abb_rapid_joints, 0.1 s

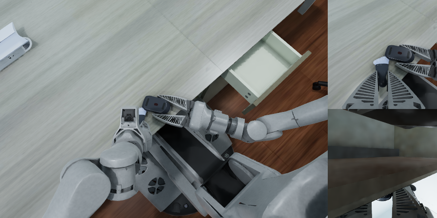R joints -96 -51 -61 -103 -169 -41 32, 380 -9 22, 84 54 7, -54 84 0, 58. L joints 27 75 66 -147 -126 54 53, 373 87 54, 34 -31 -89, -67 -74 0, 24. Camera 197 134 816, 20 -18 -96, -67 -74 0
T_ROB_R: MoveAbsJ [-96.3,-51.3,-61.0,-103.2,-168.7,-41.2,32.1], vmax, fine, tool0;
T_ROB_R: g_MoveTo 58.3;
T_ROB_L: MoveAbsJ [26.8,75.2,65.7,-147.4,-125.5,53.6,53.4], vmax, fine, tool0;
T_ROB_L: g_MoveTo 23.7;

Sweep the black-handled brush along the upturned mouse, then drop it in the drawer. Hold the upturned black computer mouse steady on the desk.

T_ROB_R: MoveAbsJ [-96.4,-51.6,-61.1,-103.3,-168.3,-40.5,31.9], vmax, fine, tool0;
T_ROB_R: g_MoveTo 18.1;
T_ROB_L: MoveAbsJ [25.3,76.6,64.4,-148.1,-128.7,54.8,53.2], vmax, fine, tool0;
T_ROB_L: g_MoveTo 0.0;
